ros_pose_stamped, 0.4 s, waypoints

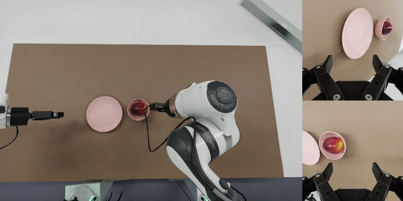R 516 -60 171, 1 26 -97, -7 -96 -26, 87. L 490 415 137, 6 -74 -67, 5 -67 74, 79. Camera 465 3 759, 16 -2 -99, 0 -100 2
right_pose: {position: {x: 0.5159, y: -0.0605, z: 0.1709}, orientation: {x: -0.991, y: 0.034, z: -0.002, w: 0.129}}
right_gripper: {position: 0.0872}
left_pose: {position: {x: 0.4904, y: 0.4151, z: 0.1367}, orientation: {x: 0.913, y: 0.033, z: 0.016, w: 0.407}}
left_gripper: {position: 0.0793}

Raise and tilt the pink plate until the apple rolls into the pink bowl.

right_pose: {position: {x: 0.5188, y: -0.0589, z: 0.1708}, orientation: {x: -0.991, y: 0.035, z: -0.004, w: 0.131}}
right_gripper: {position: 0.0875}
left_pose: {position: {x: 0.4916, y: 0.4161, z: 0.1348}, orientation: {x: 0.913, y: 0.033, z: 0.015, w: 0.407}}
left_gripper: {position: 0.0787}
